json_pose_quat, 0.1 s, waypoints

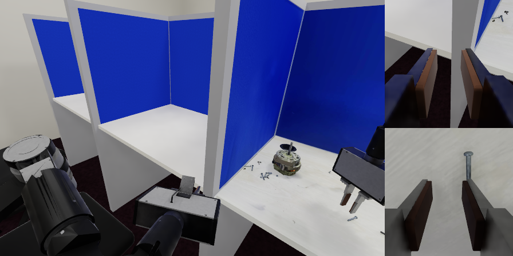R 515 -497 40, 0 1 -100, -98 -19 0, 22. L 476 -22 139, 88 -24 -41, -27 -96 -1, 17. Base. Camera 123 -2 472, 91 -4 -42, -3 -100 3
{"right": {"position": [0.515, -0.497, 0.040], "rotation": [0.003, -0.771, 0.636, 0.001], "gripper": 0.022}, "left": {"position": [0.476, -0.022, 0.139], "rotation": [0.071, 0.831, -0.117, 0.540], "gripper": 0.017}, "base": [0.000, 0.000, 0.000]}

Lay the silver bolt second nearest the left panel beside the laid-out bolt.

{"right": {"position": [0.529, -0.479, 0.043], "rotation": [0.004, -0.751, 0.660, 0.002], "gripper": 0.032}, "left": {"position": [0.477, -0.022, 0.140]}, "base": [0.000, 0.000, -0.001]}
